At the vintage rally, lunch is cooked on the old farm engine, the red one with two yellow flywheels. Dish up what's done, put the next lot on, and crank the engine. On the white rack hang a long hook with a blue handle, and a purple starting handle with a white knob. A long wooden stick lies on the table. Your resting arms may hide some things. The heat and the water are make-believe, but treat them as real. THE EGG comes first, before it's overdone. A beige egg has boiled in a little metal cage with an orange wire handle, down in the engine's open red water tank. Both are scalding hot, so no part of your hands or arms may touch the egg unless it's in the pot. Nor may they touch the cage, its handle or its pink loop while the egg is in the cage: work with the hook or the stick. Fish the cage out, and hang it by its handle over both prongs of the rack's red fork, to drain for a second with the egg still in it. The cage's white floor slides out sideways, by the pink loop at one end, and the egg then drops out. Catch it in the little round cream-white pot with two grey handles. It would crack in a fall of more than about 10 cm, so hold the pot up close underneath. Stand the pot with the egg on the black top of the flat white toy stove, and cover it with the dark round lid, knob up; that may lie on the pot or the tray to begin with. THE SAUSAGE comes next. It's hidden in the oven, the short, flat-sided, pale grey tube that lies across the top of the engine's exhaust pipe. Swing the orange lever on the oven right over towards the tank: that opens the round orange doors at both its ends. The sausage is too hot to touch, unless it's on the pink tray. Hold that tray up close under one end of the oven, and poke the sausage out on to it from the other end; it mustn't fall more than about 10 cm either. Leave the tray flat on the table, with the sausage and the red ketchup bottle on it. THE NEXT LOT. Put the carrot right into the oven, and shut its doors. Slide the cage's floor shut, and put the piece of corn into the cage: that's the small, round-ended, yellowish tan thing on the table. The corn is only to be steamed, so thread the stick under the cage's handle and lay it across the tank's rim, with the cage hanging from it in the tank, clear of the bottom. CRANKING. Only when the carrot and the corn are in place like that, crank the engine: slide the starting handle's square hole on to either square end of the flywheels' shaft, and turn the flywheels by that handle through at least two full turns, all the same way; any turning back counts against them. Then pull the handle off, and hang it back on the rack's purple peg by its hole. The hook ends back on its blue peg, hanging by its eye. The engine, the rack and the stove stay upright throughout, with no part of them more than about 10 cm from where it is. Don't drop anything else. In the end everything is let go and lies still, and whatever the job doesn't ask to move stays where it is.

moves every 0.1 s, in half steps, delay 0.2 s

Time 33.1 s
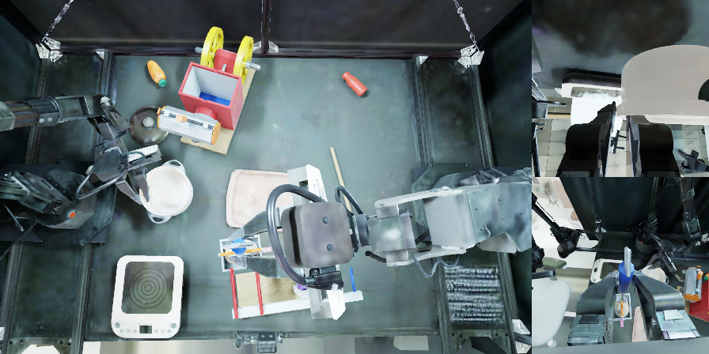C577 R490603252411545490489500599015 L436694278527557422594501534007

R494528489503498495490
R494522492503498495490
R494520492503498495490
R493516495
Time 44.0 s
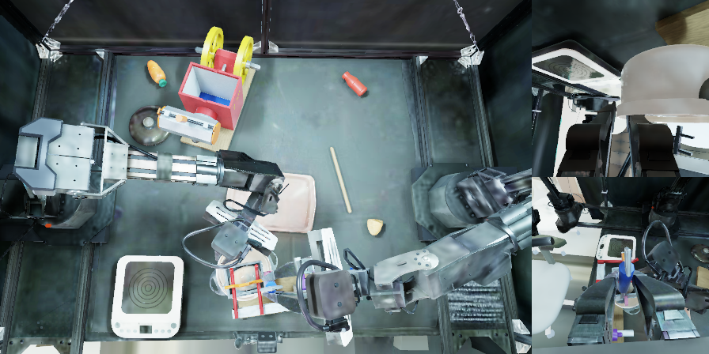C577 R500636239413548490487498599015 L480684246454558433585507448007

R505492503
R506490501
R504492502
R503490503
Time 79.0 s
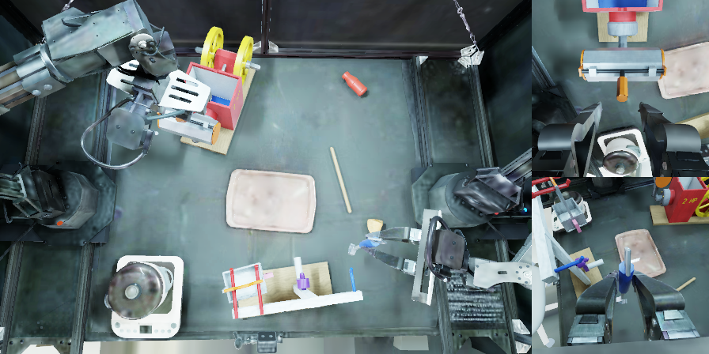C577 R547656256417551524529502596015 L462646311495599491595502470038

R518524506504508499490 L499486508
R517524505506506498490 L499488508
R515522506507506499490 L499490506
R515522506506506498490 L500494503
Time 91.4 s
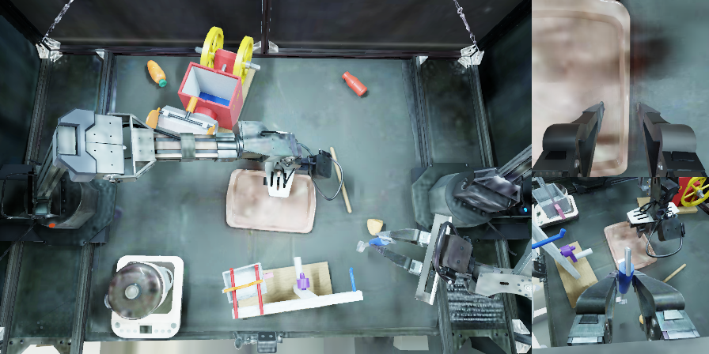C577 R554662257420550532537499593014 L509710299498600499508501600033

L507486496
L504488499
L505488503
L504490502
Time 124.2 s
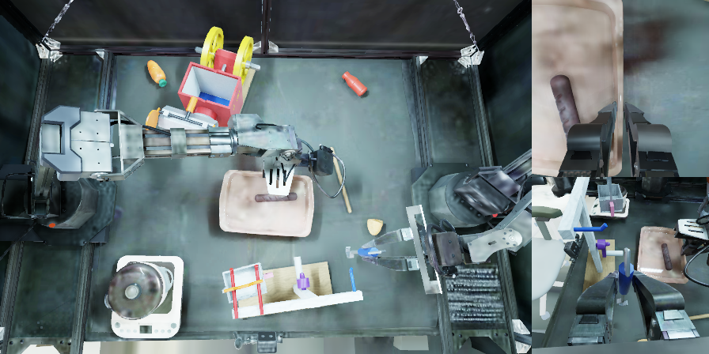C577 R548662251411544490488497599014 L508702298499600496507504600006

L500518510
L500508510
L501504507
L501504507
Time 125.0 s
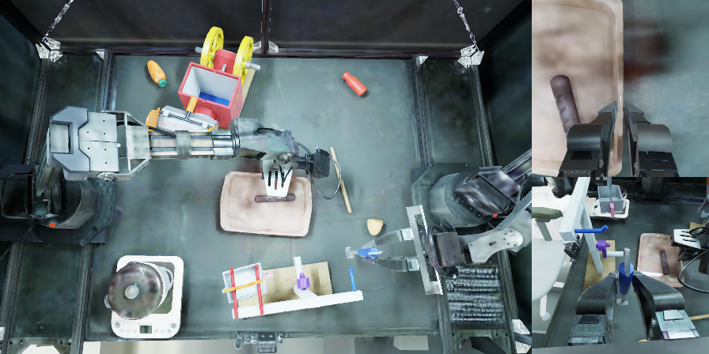C577 R548662251411544490488498599014 L508709299499600496507504600006

L501500507
L501496507
L501492507
L501492507
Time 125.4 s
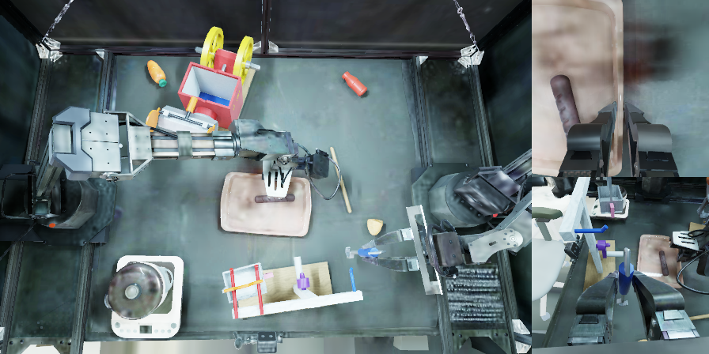C577 R548662251411544490488498599014 L508711299499600496507504600006

L501492507
L501492507
L501492504
L501492504
L501494502
L503490500
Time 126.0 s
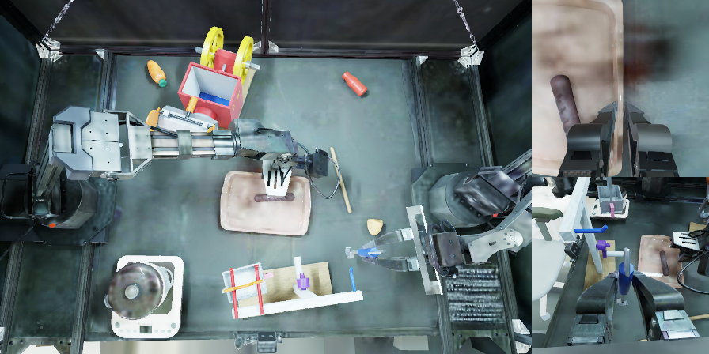C577 R548662251411544490488498599014 L508711299499600497507503600006

L503490500
L503492500
L501492502
L503494500
L502494499
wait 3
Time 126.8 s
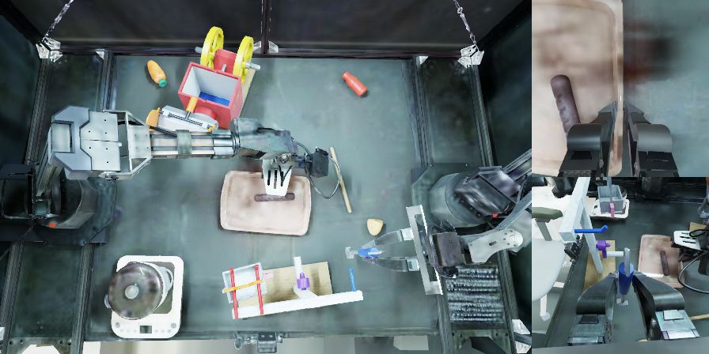C577 R548662251411544490488498599014 L508710300500600497507503600006

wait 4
R483500498 L501506502497502500495
R466498497 L503514503494502499495
R455498498 L504516505493502498495
R450496499 L502522506494500499495
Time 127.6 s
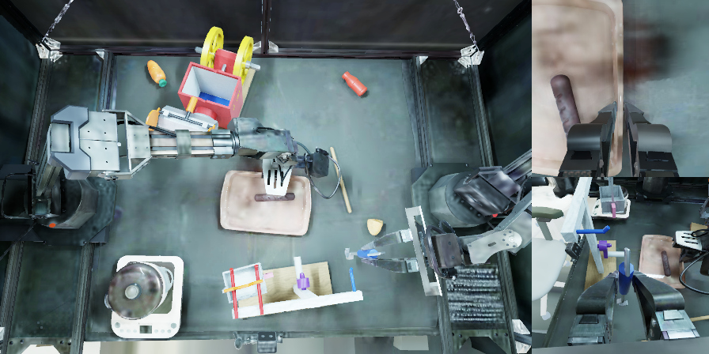C577 R547662250411544490487498599014 L509710300500600496508504600005

R452496495 L500524503
R449496495 L497526500
R467496498 L496526498
R484496503 L494526499
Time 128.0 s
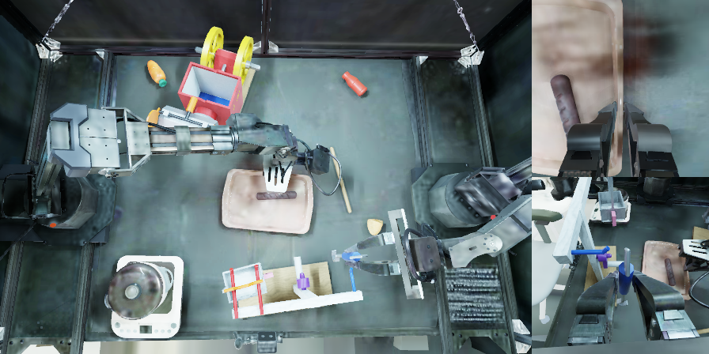C577 R539662249411544490488498599014 L510710300503600494509506599005

R496496495 L494524499
R498496488 L494522499
R502496483 L494522499
R502496480 L494524499
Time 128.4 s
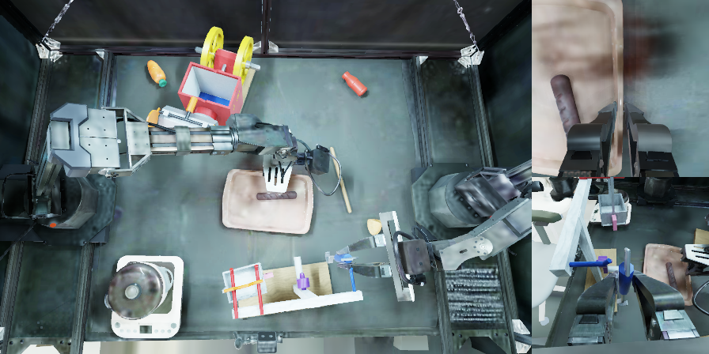C577 R536662248411545490488498599014 L510710300503600494509506599005

R503498482 L497516500
R500498482 L497510500
R500498482 L500504500
R500498484 L500504500
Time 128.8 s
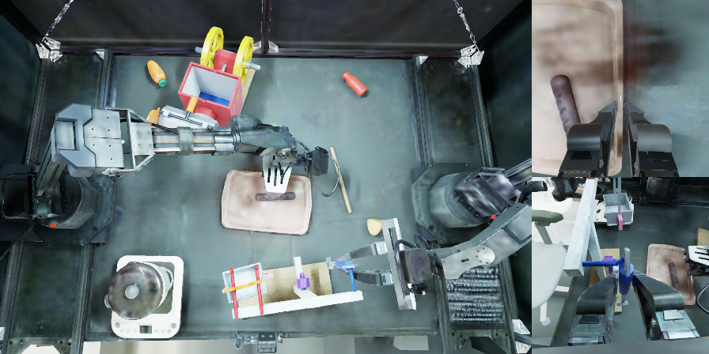C577 R536663245411545490488498599014 L509713300501600493509506599006

R501500489
R501498489
R501498489
R500498490
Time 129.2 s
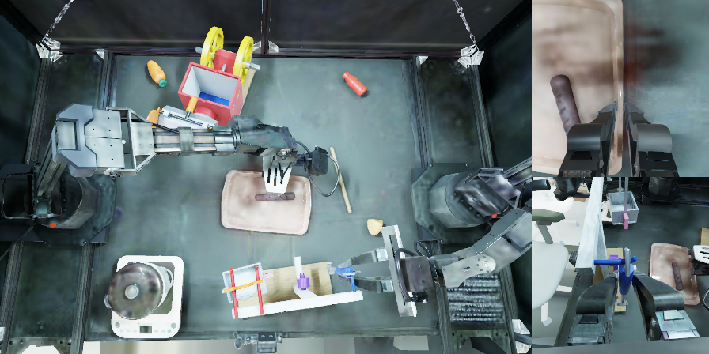C577 R537663242411545490488498599014 L509713300501600493509507599005

R499496496
R499494498
R500494500
R500494500
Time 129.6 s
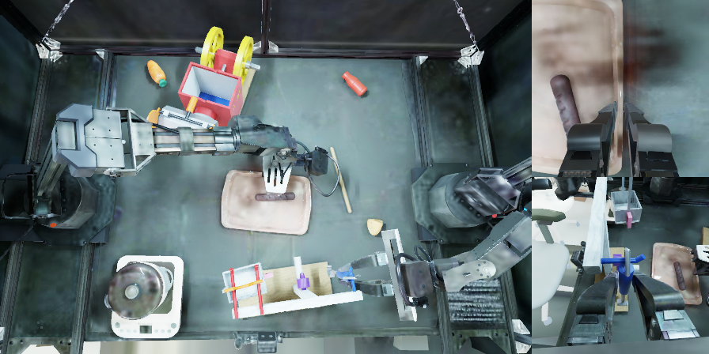C577 R537664240411545491488497599014 L509713300501600493509507599005

R500496500
R500494500
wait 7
R498504501
R499510498 L500500497
R500516500 L500500500
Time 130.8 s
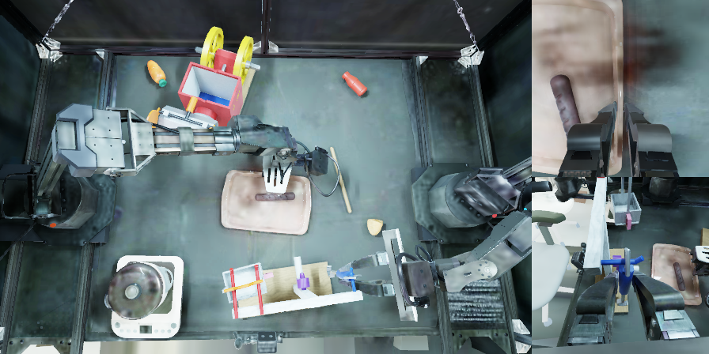C577 R537663240411544491488498599014 L509713300501600493509507599005

R500522500
R501522502
R504520502
R504518505
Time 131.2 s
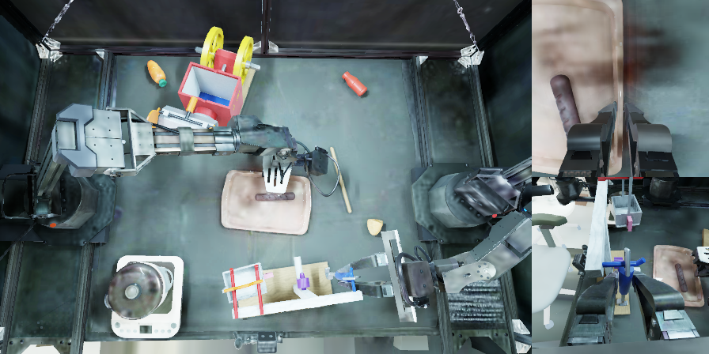C577 R536663240410543490489499599014 L509713300501600493509507599005

R504516505
R505518503
R505518503
R503512503
R501506502
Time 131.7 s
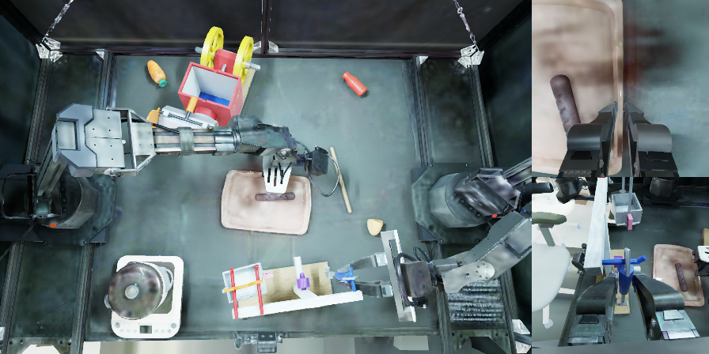C577 R536664240410543490488498599014 L509713300501600493509507599005

R501504502
hold
hold
hold
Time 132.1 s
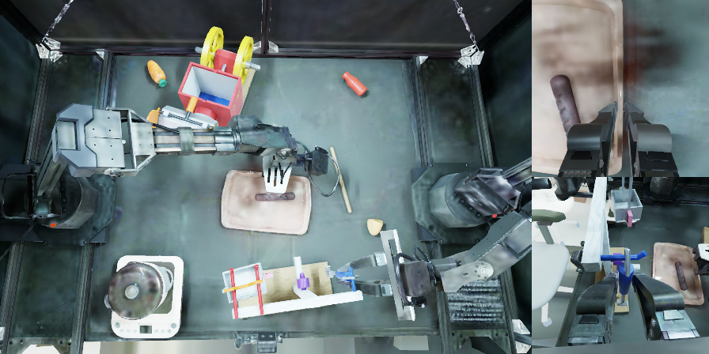C577 R537665240411544490488498599014 L509713300501600493509507599005

hold
R500500500498500501525 L500500500500500500519
R500500500498500501525 L500500500499500498519
R500500500500500500519 L500500500499500498514
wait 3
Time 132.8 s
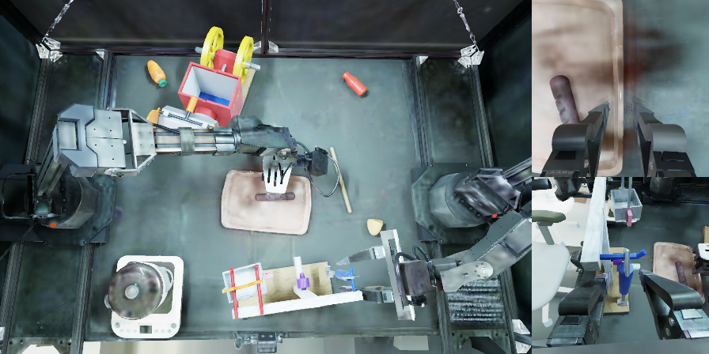C577 R537666240411544490489498599037 L509713300501600493509507599023

hold
hold
hold
L500496500
hold
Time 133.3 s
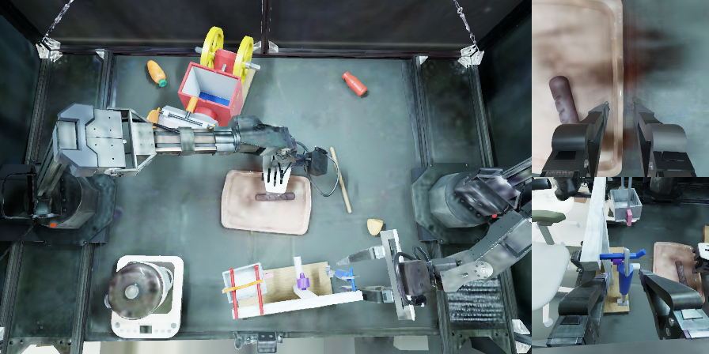C577 R537666240411544490489498599037 L509714300501600493509507599023

L503494500
L503494500
L503494500
R523488502 L501466502
R546476506 L501436502
R541480503 L504440502
R542486510 L506434513503492497500
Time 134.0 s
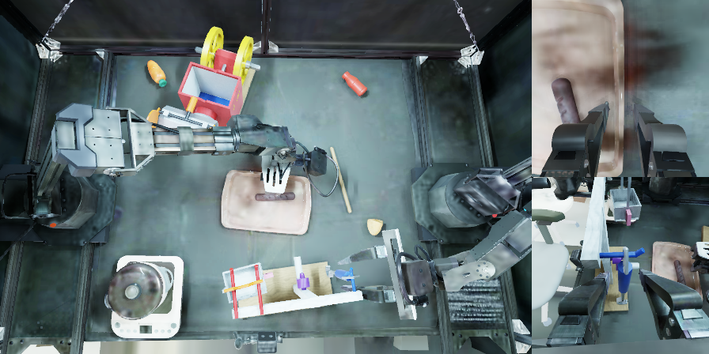C577 R539664241411544491489498599037 L508712300500600492509508599023

R546488519499502496500 L503428526505486496500
R535490515 L505440522505486496500
R528508534498506491500 L502448534506482495505
R521520560496512485500 L498448542509476495505
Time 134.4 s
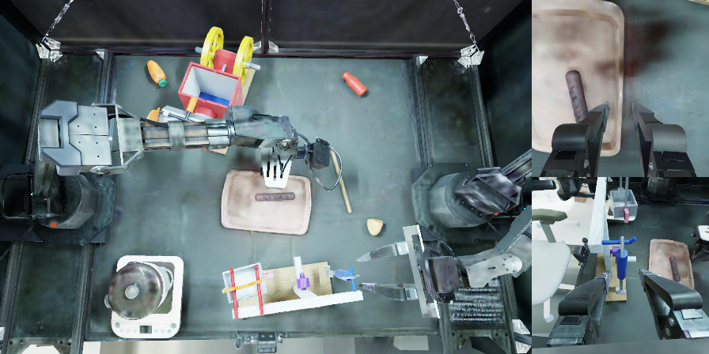C577 R546661242411544490488498599037 L507702302500600493505507600023

R521522573495516484500 L498446548509472495500
R518526579493520482500 L496446549508472494500
R516532577493520482500 L494450549508472494500
R516536580492520481500 L491450549509472495500
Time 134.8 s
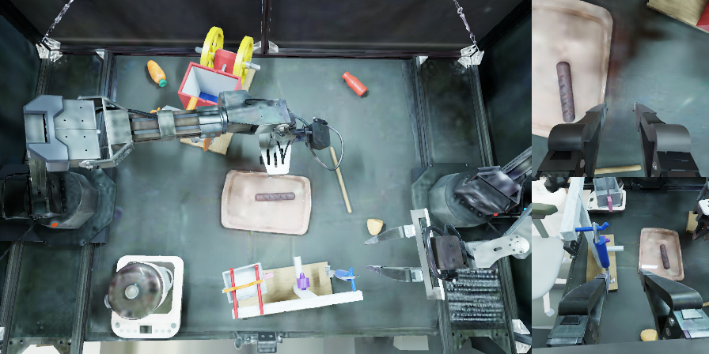C577 R550663251414551495495500600037 L506694308502600497492503600027

R511526558494514487500 L495460535507480496500
R511526558494516487506 L494462533507480496506
R514528561495518484506 L491460536509476495506
R515534578495524481500 L489454543509472492500
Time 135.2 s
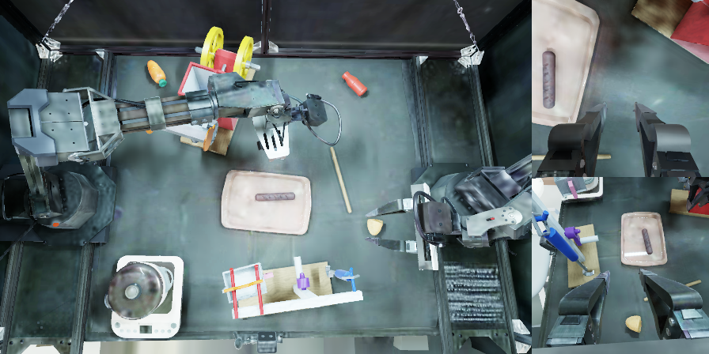C577 R552667264419558502505504600039 L504688315503600502477499597028

R510524554496518488500 L494464533508480494500
R509522552494518487500 L487468534507480496500
R513526557495516484500 L484468534507476496500
R512526575493524482500 L479464540507472496500
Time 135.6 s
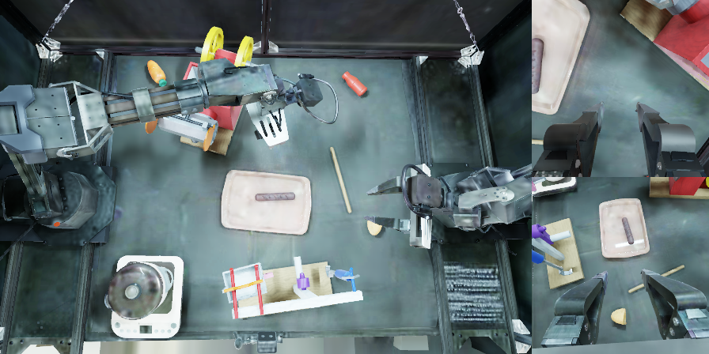C577 R554671275425565510517504599043 L502683321505600507464496593032

R510524579492526484505 L474468547507470496506
R508524576492526484505 L472472541509470498506
R505524579492526484500 L472472541509472498500
R499512552494518492500 L479482528504480499500
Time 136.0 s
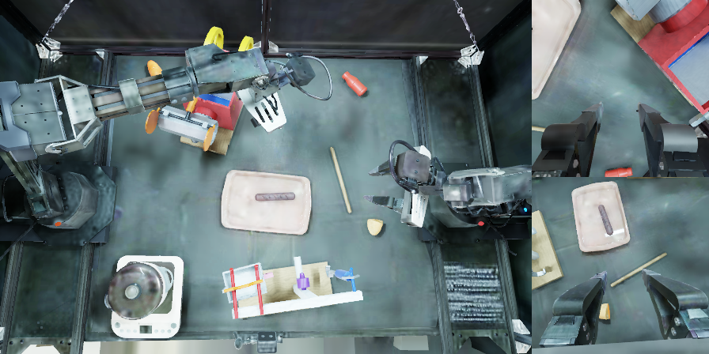C577 R557675288435574517529503596046 L498677328505599511450493586036

R499510552494518492500 L476488527504480499500
R498512558492516491500 L471488531506476498500
R502518578491522489500 L466484538509474498500
R500512560492518494500 L476488530507480499500
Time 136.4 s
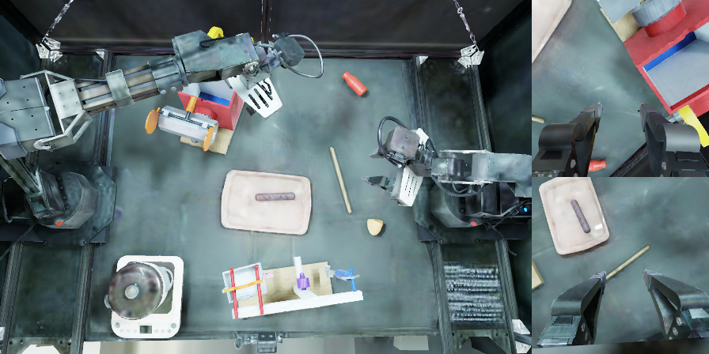C577 R558679299443579522539502592047 L494673333505599515438491578038

R500512557493516495505 L474492529506480498507
R501512561495514494505 L470492532506476498507
R506518580492522491500 L463490540507472496500
R502512560493518495500 L471494531506480498500
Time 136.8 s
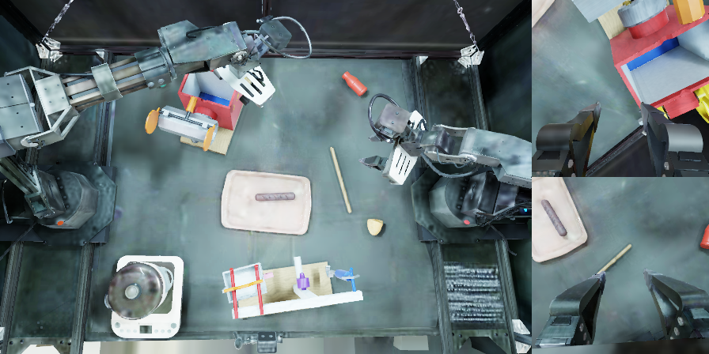C577 R560683310451584525547501588050 L489671338505598519429490569042

R501514558493516495500 L471496531507480499500
R502514566493514495500 L467498532507476499500
R507518582491518492500 L459496538506472498500
R506512562493516495500 L468500534506480498500
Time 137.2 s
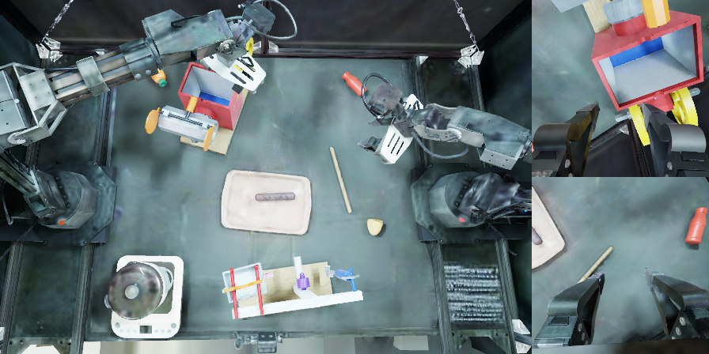C577 R562686321459588525555501584052 L484669343504597523420489559044

R505510560493514495500 L467502532506480498505
R503514567495514494500 L464504532506478498505
R509516583494518492500 L455502537506472498500
R506510562495514494500 L466502531506478498500
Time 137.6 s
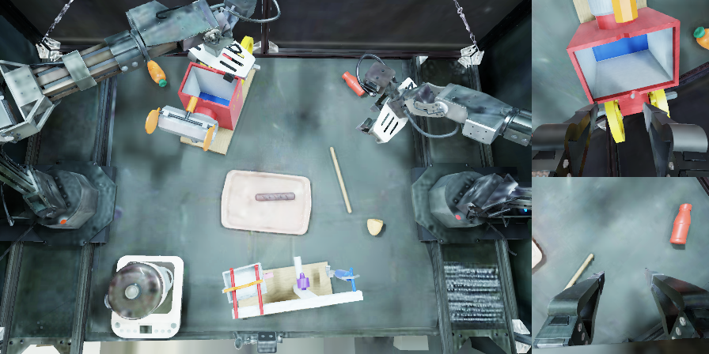C577 R563690332466591524561502579052 L478668349503596526412489547047

R506508562495512494500 L466508528504480499500
R506510570495514494500 L463510527506478498500
R509514583494516492500 L455512534506474498500
R508508563496512495500 L463510530506478501500
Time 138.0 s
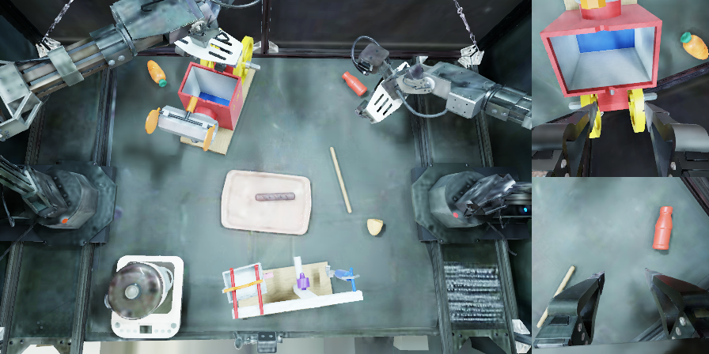C577 R565693343474594523567501574052 L471668354501596529407490535048

R509508562496512495500 L463514527506480501506
R511510571496514495500 L462516526506478498506
R516512583495518494500 L454520529506474498500
R512506562496514495500 L463516525504480499500
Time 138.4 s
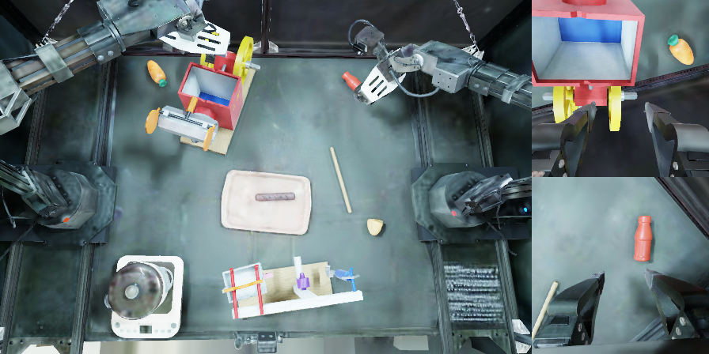C577 R567697354480596520572500569052 L465669358499595532403491522052

R505498535500508500500 L456524525504474499500
R499492514 L446534529506466498500
R496488508 L455528524504474499500
R499490508 L452536524504472499500
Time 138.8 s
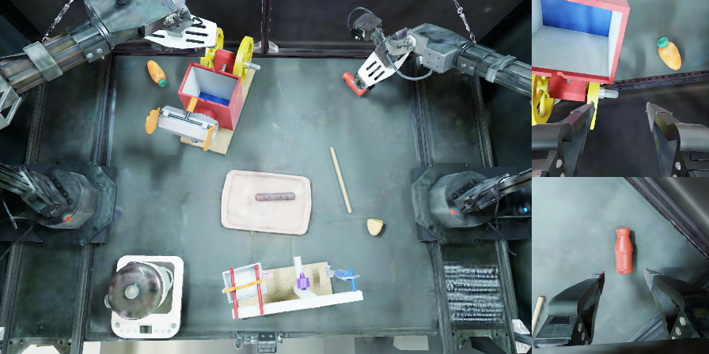C577 R569699362485597518576500565052 L457671362496594535400494506054

R499490508 L448546522504466499500
R496488508 L460538517503474500500
R499490508 L456544515504472502500
R497492505 L452556511503466500500
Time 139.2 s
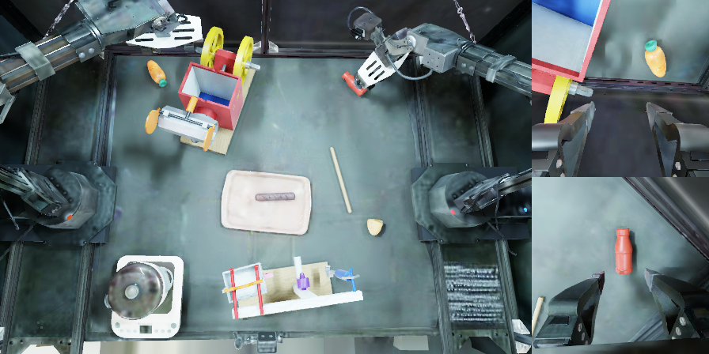C577 R569699363485597518576500565052 L449676366492593536401496487054

R498492504 L464548506501476502500
R498492501 L464552506501476502500
R500496500 L466560502501474502500
L464564501500474503500
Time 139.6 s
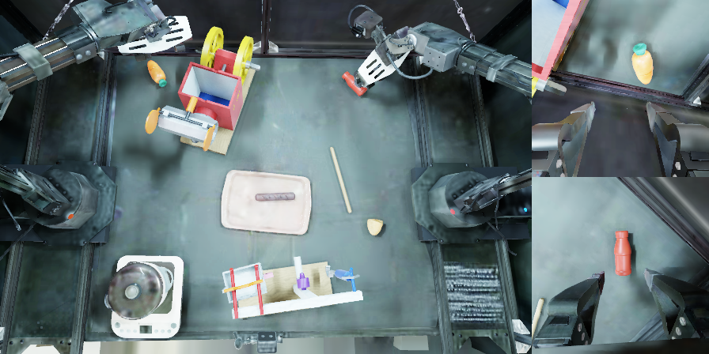C577 R568699363484597519576500565052 L442682367487592536405499470054

L469562497498478504500
L475558495497482505500
L479550494497486505500
L481546495497490505500
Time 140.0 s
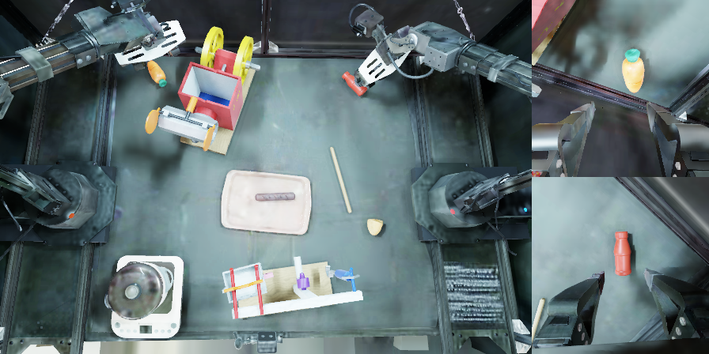C577 R568698363484597520577500564052 L437689367484592536410501456054

L483540495497492505500
L485538497497492505500
L485536497497492505500
L483538495497492505500
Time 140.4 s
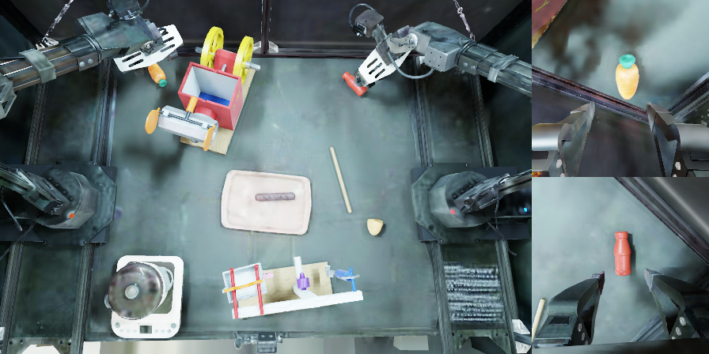C577 R568698363484597520577500564052 L435693367482592535413502450054

L483536495497492505500
L488532494495494507500
L492526496495498507500
L492524496495500507500
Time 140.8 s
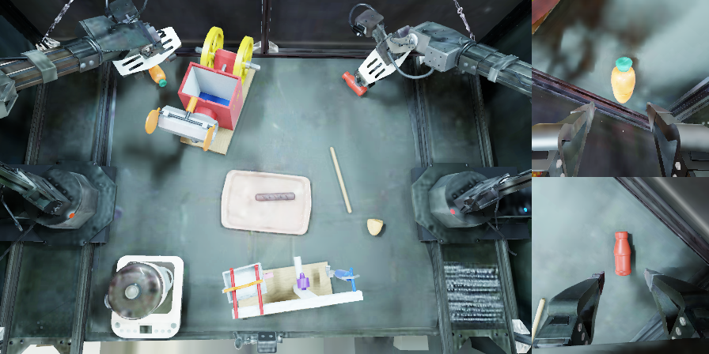C577 R568698363484597520577500564052 L434695366481592534416503446054

L493522498497500505500
L493522498495500507500
L493522498495500507500
L494514499
L497508500
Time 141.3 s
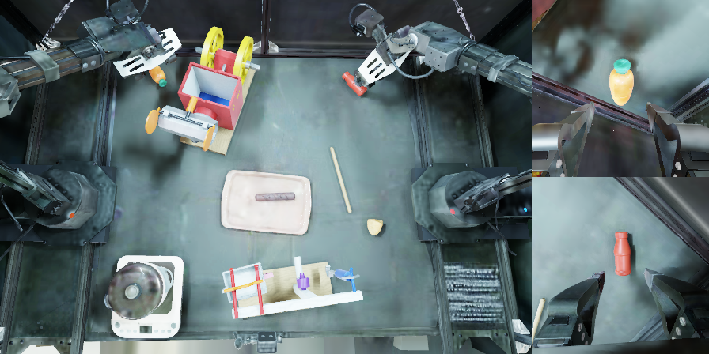C577 R568698363484597520577500564052 L433697366479592533416501446054

hold
hold
hold
hold
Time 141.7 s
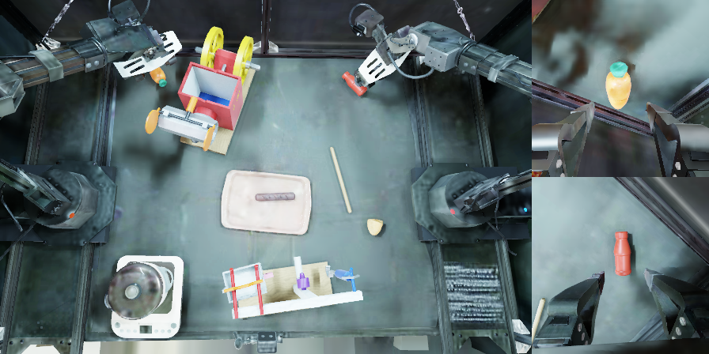C577 R568698363484597520577500564052 L433698366478592532416499446054

hold
R500526503499498498500
R495544507499496498500
R494556505499494498500
R497542500497494500500
R499536498
